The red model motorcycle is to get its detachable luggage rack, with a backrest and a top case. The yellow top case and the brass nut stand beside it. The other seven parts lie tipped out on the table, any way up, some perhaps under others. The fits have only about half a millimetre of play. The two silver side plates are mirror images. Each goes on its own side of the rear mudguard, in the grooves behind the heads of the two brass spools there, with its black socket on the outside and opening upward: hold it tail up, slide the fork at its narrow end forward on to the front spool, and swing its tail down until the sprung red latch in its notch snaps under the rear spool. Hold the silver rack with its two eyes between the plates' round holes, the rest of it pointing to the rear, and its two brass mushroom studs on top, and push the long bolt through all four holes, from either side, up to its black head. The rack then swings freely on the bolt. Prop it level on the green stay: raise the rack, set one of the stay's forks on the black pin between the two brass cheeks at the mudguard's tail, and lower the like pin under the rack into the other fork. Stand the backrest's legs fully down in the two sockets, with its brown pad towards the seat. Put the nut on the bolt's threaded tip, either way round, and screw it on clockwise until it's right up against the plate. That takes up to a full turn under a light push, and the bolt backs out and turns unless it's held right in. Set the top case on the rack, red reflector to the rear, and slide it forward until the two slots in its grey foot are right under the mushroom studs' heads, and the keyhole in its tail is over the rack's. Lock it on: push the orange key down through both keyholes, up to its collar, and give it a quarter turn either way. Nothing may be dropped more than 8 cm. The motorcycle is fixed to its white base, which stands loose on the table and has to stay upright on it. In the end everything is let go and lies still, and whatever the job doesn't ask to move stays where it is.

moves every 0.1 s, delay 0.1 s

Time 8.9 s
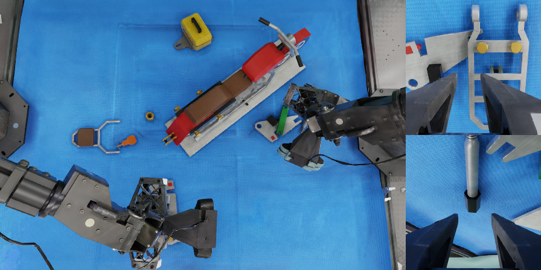C579 R572663303528584546410507542030 L484660236514599500494501400020

L500498498
L500498499
L500498499
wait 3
L497494511498498505500
L495489520497496508500
L497488520497496507500
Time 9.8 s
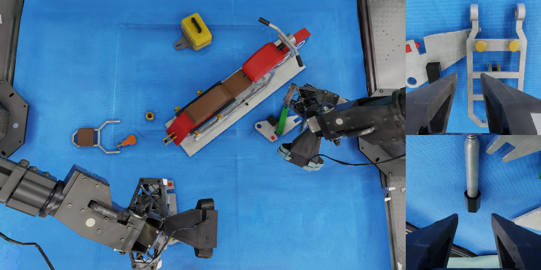C579 R572663303528584546409507542030 L483659237509600499495500400020

L498494521496495506507
L495501516495497507507
L494504515496497507505
L494506515497497507500
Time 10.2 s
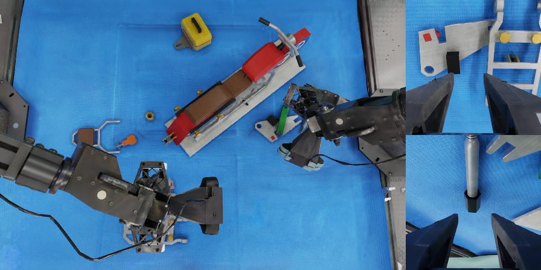C579 R572663303528584546409507542030 L483657242503600495500495400026

L495506511498498505500
L494509507499499504500
L495512505
L495514504
